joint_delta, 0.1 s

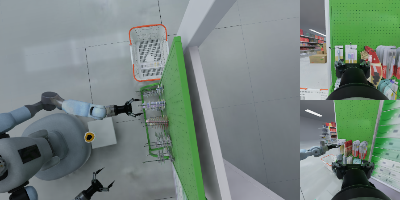R joints -96 62 71 135 39 -34 -24, 418 -320 751, 92 27 -28, 28 -96 1, 103. L joints 18 -79 14 -71 -34 6 -19, 789 -21 720, 96 -29 -1, -29 -96 0, 83. Camera 818 -62 2104, 2 4 -100, 91 -42 0

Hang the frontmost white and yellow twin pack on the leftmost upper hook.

L489497505518497494503498
